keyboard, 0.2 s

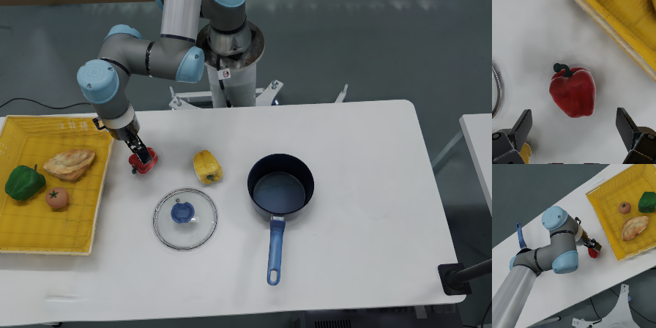R -301 918 492, 0 100 -1, -62 1 78, 88. Camera 1011, -1 90 44, 100 1 0

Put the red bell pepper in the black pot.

> d1 f12
